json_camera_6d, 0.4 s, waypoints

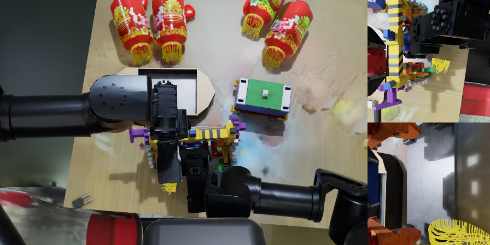R 22 58 1065, -5 -48 88, -100 6 -2, 50. L -31 27 873, 1 23 97, -100 5 0, 34. Camera 1162, 0 -24 -97
{"right": {"position": [0.022, 0.058, 1.065], "rotation": [0.045, 0.876, 0.479, -0.998, 0.061, -0.018], "gripper": 0.050}, "left": {"position": [-0.031, 0.027, 0.873], "rotation": [0.051, 0.971, -0.232, -0.999, 0.051, -0.004], "gripper": 0.034}}

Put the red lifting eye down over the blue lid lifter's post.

{"right": {"position": [0.022, 0.058, 1.065], "rotation": [0.045, 0.876, 0.480, -0.998, 0.061, -0.019], "gripper": 0.007}, "left": {"position": [0.011, 0.016, 0.885], "rotation": [0.055, 0.971, -0.232, -0.998, 0.055, -0.007], "gripper": 0.000}}
